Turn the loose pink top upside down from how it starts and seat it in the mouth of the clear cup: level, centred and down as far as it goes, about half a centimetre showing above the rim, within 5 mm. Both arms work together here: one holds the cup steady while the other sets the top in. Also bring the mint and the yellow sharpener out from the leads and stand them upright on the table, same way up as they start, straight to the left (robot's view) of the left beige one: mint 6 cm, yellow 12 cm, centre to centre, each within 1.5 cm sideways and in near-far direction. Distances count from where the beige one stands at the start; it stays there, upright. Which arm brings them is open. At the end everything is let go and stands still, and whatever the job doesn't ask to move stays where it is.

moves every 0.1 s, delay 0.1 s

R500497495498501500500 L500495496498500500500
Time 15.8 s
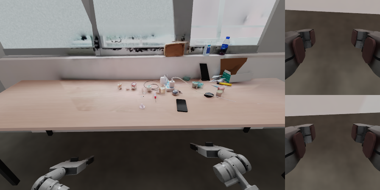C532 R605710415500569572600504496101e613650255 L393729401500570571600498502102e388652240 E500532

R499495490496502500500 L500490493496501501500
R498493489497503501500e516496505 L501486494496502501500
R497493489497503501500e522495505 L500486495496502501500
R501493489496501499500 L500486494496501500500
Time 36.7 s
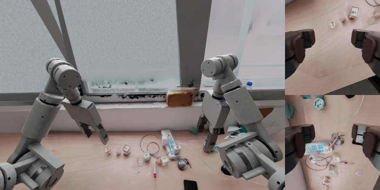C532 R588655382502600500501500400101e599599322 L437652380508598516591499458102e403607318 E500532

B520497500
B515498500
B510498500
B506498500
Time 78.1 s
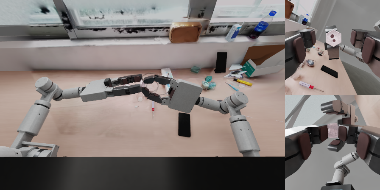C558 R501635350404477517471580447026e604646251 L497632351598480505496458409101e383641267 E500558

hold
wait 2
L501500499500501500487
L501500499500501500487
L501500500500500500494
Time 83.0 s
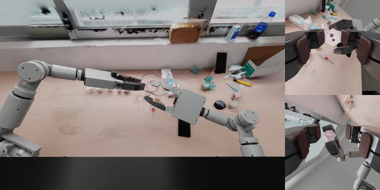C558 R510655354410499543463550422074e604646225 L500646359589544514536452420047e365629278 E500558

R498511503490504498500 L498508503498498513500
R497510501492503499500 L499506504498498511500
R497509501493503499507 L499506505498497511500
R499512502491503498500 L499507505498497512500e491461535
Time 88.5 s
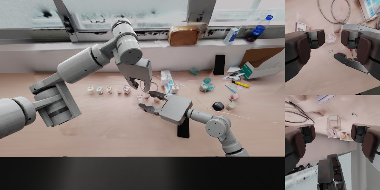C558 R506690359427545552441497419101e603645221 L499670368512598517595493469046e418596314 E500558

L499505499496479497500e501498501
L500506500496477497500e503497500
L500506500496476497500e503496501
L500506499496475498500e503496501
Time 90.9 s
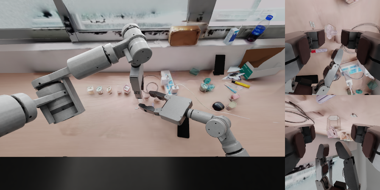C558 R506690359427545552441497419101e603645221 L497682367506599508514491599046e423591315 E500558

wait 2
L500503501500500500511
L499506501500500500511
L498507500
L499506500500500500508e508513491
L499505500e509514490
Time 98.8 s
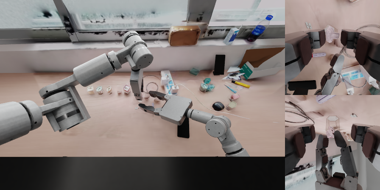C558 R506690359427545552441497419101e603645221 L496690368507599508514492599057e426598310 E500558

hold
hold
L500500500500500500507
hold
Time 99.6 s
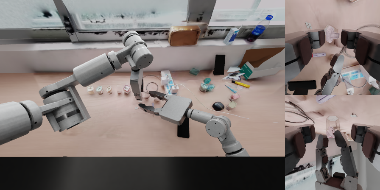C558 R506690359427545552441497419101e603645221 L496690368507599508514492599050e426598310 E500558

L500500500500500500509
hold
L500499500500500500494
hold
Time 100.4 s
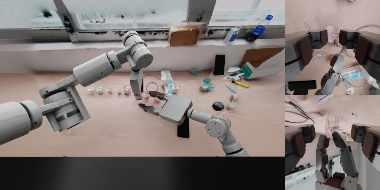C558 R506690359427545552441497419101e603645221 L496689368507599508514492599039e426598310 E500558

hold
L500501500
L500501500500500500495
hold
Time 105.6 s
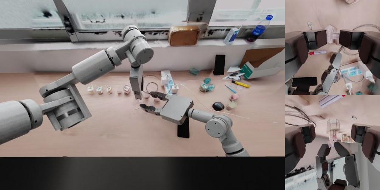C558 R509691357432552551438496422101e601645221 L496684368507600507514492599022e426597311 E500558

R504492496495503496500e498500507 L497500496501505499500
R507495494495504495500e502500506 L493500491503510498500
R507496492495503495500 L491500489503512497500
R504497495497501497500 L494501492501507498500
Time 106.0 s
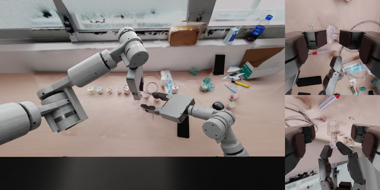C558 R512689354438561549434493425101e598646224 L495683366511599510526488596022e421601310 E500558

R504495496497502497500 L493501493501507499500
R507496493495503496500e501500512 L492500490502511498500
R507495493494503495500e503501517 L490501489503512497500
R506498497497501496500 L493501494502507499500
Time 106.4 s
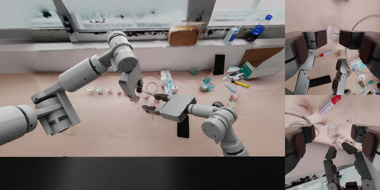C558 R514688351443568547431492428101e597646227 L492683362515598511538484591022e413607309 E500558

R504495497497501497500 L493501493501507499500
R507497493495503496500 L493500490502510498500
R507494494495504496500e498499518 L490501489503511497500
R507495493494503495500e500499523 L490501488503513497500e481519487
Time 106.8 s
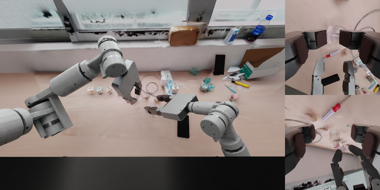C558 R516687348449574544428490432101e595646233 L489683359520597512550480584022e405611307 E500558

R509496493494503494500 L491502487503513498500e485519485
R507495495495503495500 L494502488502511497500
R504495494494503495500 L495503487502512497500
R505496493493504494500e494495530 L497503486503513497500e488515486
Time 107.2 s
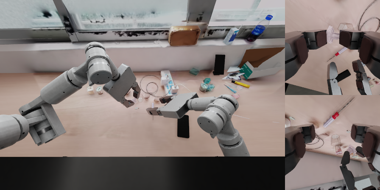C558 R520686346457581539424491435101e593645241 L487684354525596512562475574022e399617302 E500558

R503495495495503495500e500495527 L497502489502511498500e494515485
R504496496496502495500 L499503488502511498500
R504498494494503495500 L500503487503513497500
R501497495494503496500 L499503488502512497500
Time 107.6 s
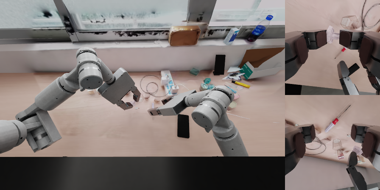C558 R523686342466588533420491441101e589642253 L487685349531594510575469558022e393622297 E500558

R501497495494503495500e496491528 L498503488502512498500e493511487
R502497493494503494500e498490531 L499503487503513498500e494512485
R504497496495503494500 L501503487502511497500
R503497496495503495500 L500504488502511497500
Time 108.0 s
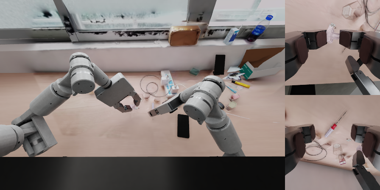C558 R524685339475593526416493446101e585639263 L487686344536593508583464542022e389626293 E500558

R502497494494503495500e494488524 L500505488503513497500
R502498494494503495500e499488525 L501505489503511498500e494507490
R502497497495503495500 L502506490502510498500e498507490
R503498496495503496500 L505506490502510498500
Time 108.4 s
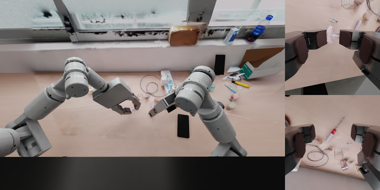C558 R525685337482596519414494450101e583635271 L487688340540591505587460527022e384627290 E500558

R501498495495502496500e500489519 L505506491502510498500
R501498496496502497500e506490520 L504506493501508498500
R503497500498502497500 L503505495501506499500
R503499498497502497500 L504505495502506499500e503505494
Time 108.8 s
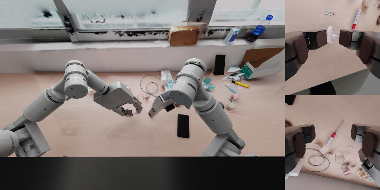C558 R526684335488598513411495454101e581630279 L490690336544590502589456514022e383629288 E500558

R502499497497501497500e504491516 L504505495502506499500e504506493
R501499497497501497500e509490518 L504504494501506498500
R504499500498502497500 L504504495500505499500
R502499499498502498500 L504503496501504499500
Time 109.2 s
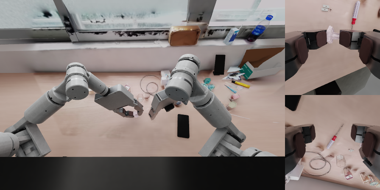C558 R526684333492599509410497456101e582627284 L491692334546589500589454505022e383630287 E500558

R501499498e507493511 L502502497501504499500
R501499498499500499500e511492514 L502502497500504499500
R504499501499501498500 L502503498500503500500e505503496
R501499500498501498500 L502502499501503500500e506504495
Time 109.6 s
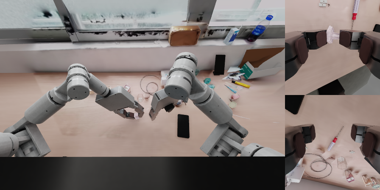C558 R527684332494600507410497457101e584625287 L492693333547588498589453500022e383630286 E500558

R500499499 L504501497501503499500
R500499499499501499500e509491513 L502502497
R501499498e513490515 L501501498500502499500
R504498502499500498500 L501501498500503499500
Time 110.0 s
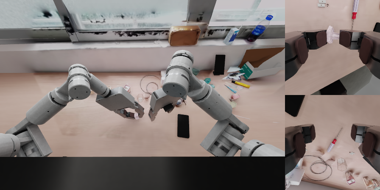C558 R527684331496600504409498458101e584623290 L493694332547588497588453496022e384631286 E500558

R501499501 L501501498
R501500500 L501501499501502500500
R501499498499501499500e508493509 L501501499
Re509490512 L501501498501502500500e504503496
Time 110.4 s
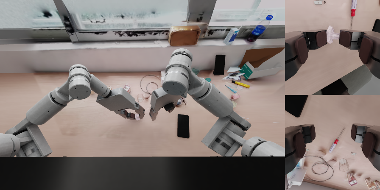C558 R527684330497600502409498458101e586621293 L494694331548588496587452493022e384631285 E500558

R503499502 L502502498e504503496
R501500500499501499500 L502502498500502499500
R500500499 L501501498
R501499500e507491510 L501501498500502500500
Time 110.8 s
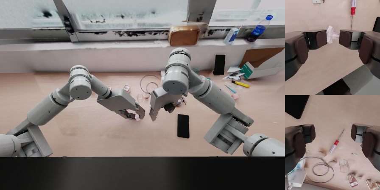C558 R528684331499600502409500460101e588618296 L494695330548587496587452490022e384631285 E500558

R500499499499500499500e508489512 L502501498
R503499501 L501501499500501499500
hold
hold
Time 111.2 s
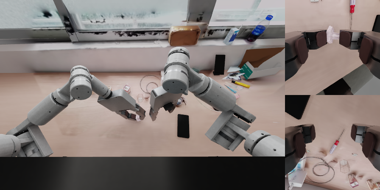C558 R528684331499600501408500460101e589617298 L495695330549587495586451488022e384631285 E500558

hold
hold
hold
hold
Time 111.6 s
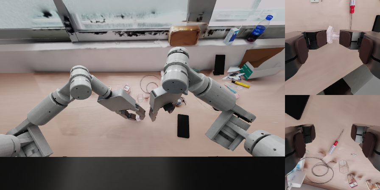C558 R527684330499600501409500459101e589616298 L495695330549587495586451488022e384631285 E500558

hold
hold
L500503500
L500506500
L500508500
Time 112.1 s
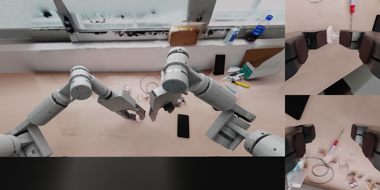C558 R527684330499600501409500459101e590616299 L495697330549587495586451488022e384632284 E500558

Re507493507 L500508500
Re508492508 L499504500500500501511
R503499502 L498499500500500501511
L498497500500500500510
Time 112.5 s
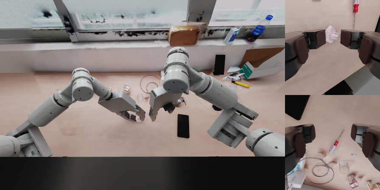C558 R528684330500600501408500460101e591615300 L495699330549587495586451488030e384632283 E500558

L498497500500500500518
L496497501500500500508
Re506493506 L494498501500500500515
Re506493506 L492498501500500500507e497501496
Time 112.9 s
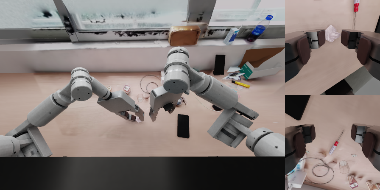C558 R528684330500600500409500460101e591614300 L494698330549587494586451489042e383632283 E500558

L492498501500500500512
L493497501500500500509
L494496500500500500512
L493496501500500500509
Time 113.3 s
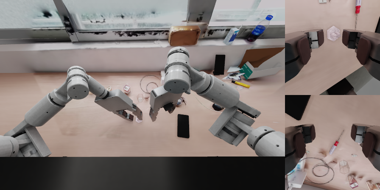C558 R528684330500600501409500460101e593613301 L491697330549587495587451488055e382632283 E500558

L493495501500500500514
L493492501500500500524
Re504495504 L493488501500500500528
Re504495504 L493487502500500500507
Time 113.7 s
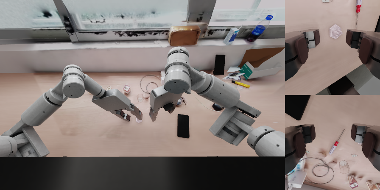C558 R528684330500600500409500460101e593613302 L487694330549587494586451488088e380631283 E500558

L494487502
L494487501
R493501500 L493490505502501499507e480487510
R488502500499501500500 L491493508503502498505e469480514
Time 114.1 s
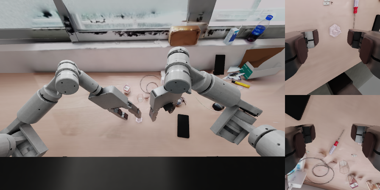C558 R527684330500600500408500460101e593612302 L485689331549587494586450487089e375627286 E500558

R486502500 L486495510503502499500
R485502500500501500500 L486494509503502499500e467473514
R485502500 L488494509503502499500
R486502500500501500500 L485495511503501500500e473473510
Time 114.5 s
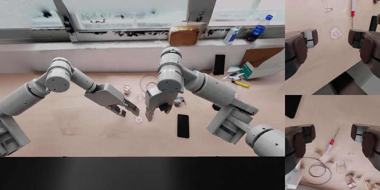C558 R521685330500600500408500461101e589611303 L480687335551586496584449483089e361617292 E500558

R490501500 L491496507
R490501500e496492505 L490496507502502500507
R487501500500501500500e495491505 L490495508503503499507
R487501501 L489494509503502498500
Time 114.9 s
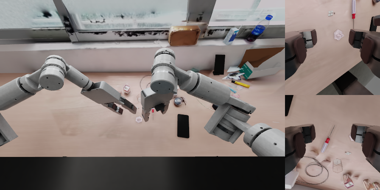C558 R516686330500600500407500462101e585609303 L477685337552585497583449478092e354610294 E500558

R486502500 L489494509502501498505
R486502500500501500500 L488494509502502499500e496502494
R486502500 L489494509502502499500e498505494
R489501500 L495495506
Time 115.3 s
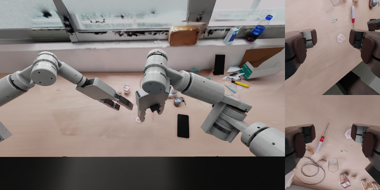C558 R510687330500600500407500463101e581607304 L473681342554584499581447474095e350608293 E500558

R489501500500501500500 L493496506502501499505
R487502500 L491495507503502499510
R486502500500501500500e492490504 L489494509502502499500
R486502500e493489505 L490494509502502498505
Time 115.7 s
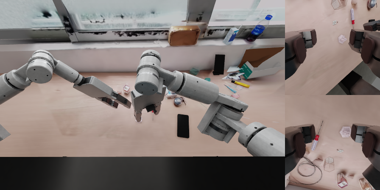C558 R506688330500600500407500464101e577606303 L470680343555583499580447471098e348608292 E500558

R488501501501501500500 L490495508502502498500
R488501501 L491495507502502499500
R489501500 L492496507
R494500500 L496497504
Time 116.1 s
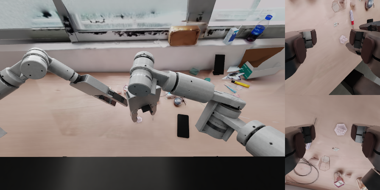C558 R500689330500600500406500465101e574603304 L466678347557582500577446467097e344605291 E500558

R495500500500501500500 L496497504501501499508e492490501
R493501501 L495497504e490488500
R492501500 L492497505502501500500
R493501500 L494497505
